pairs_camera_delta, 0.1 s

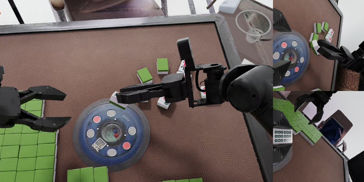R -38 12 730, -94 14 29, 23 -33 91, 35. L -190 46 693, 79 6 61, 31 81 -49, 67. Camera 752, 0 -49 -87

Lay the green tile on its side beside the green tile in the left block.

R: position x=+7 y=-7 z=-3 rotation rx=-8.4 ry=-2.7 rz=+4.9 grip=-35 | L: position x=+19 y=-1 z=-8 rotation rx=+2.9 ry=+3.1 rz=-5.2 grip=+1
